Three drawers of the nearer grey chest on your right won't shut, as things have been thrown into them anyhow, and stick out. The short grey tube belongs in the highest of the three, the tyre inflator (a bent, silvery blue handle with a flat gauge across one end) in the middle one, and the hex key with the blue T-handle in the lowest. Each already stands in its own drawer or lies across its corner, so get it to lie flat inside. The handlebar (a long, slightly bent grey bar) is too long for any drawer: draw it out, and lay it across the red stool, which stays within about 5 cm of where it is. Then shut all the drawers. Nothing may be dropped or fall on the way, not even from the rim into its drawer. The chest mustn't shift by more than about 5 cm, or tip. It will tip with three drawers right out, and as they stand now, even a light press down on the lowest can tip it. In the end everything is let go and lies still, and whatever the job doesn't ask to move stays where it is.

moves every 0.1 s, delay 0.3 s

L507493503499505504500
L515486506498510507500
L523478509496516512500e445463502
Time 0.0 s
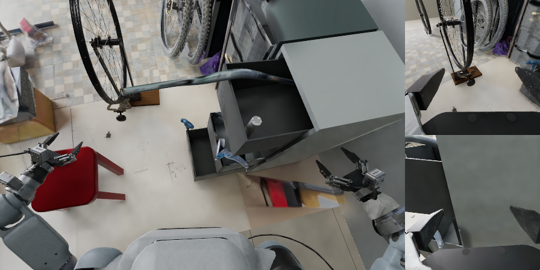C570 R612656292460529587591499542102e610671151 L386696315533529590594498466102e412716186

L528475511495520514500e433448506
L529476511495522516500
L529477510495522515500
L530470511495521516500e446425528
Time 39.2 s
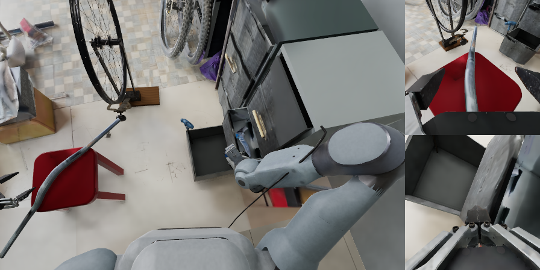C570 R558739308506590542576469557000e590589273 L351705275553548570583487446101e372618179

R521500504e515502489
R516500503
R511500502
R510500502
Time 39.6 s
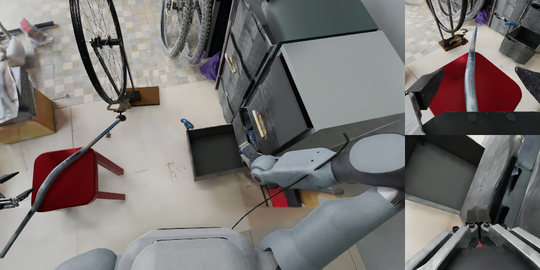C570 R571739311507590542577468556000e598587266 L351705275553548570583487446101e372618179

R502500500
R495500499
R496500499
R497501498
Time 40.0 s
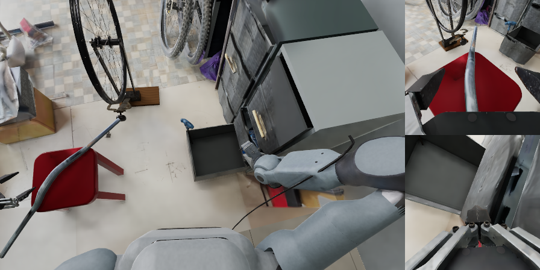C570 R572739311506591542577469556000e600587265 L351705275553548570583487446101e372618179

hold
hold
hold
hold
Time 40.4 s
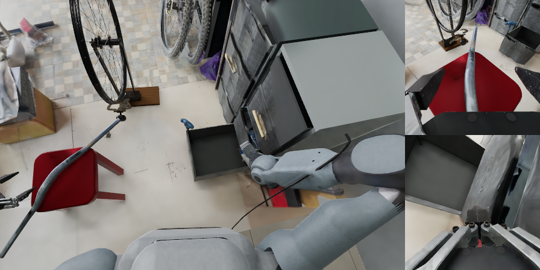C570 R571739311507590542577468555000e599588266 L351705275553548570583487446101e372618179

R493499495501500503500
R485498490503500506500
R492494481506500514500
R501492474509500520500
R508493471508502521500
R507494472508501520500e536509451
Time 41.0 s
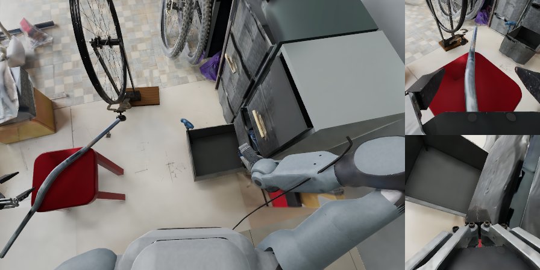C570 R567738309500589546579472555000e603589263 L351705275553548570583487446101e372618179

R508493475509502520500e529510458
R508494474508502521500
R511494475508501521500
R512494474509502521500e527526465
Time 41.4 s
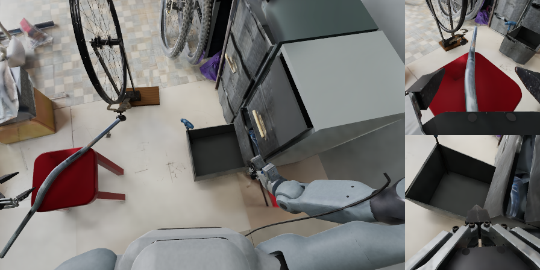C570 R568734299473577557584490553000e619592245 L351705275553548570583487446101e372618179

R510497477509503521500e530535456
R506498482508504521500
R497503495505507519500
R487507508502510518500
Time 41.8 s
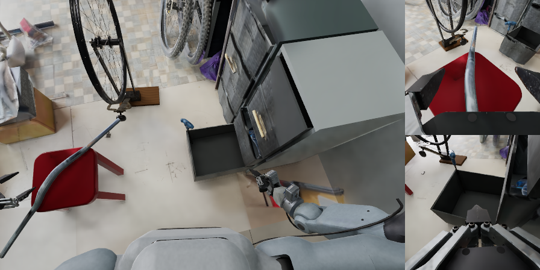C570 R569730289451556566584512553000e630600232 L351705275553548570583487446101e372618179

R475514525496513513500
R467520537491515507500
R460517543490513503500
R460516544489512501500
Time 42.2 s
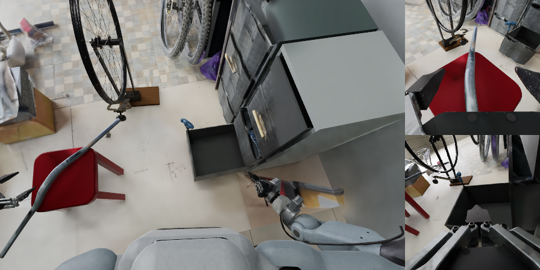C570 R567731287445540573583531546000e639617216 L351705275553548570583487446101e372618179

R463514546489512500500
R463513545489512500500
R462513545492511498514
R461514545494509496506
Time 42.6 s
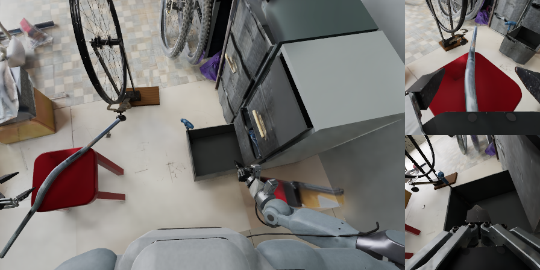C570 R554743302461552576590539520000e643641215 L351705275553548570583487446101e372618179

R458516542499507494507
R456516540503506492500
R452520532508502488514
R451519529513499485512e437557524
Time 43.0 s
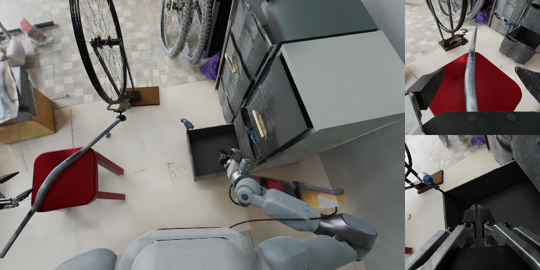C570 R536751321478564573594535498006e631680226 L351705275553548570583487446101e372618179

R453521519514497483519e441546515
R456520514516496483513
R460519512515496484518
R463517512515496485512
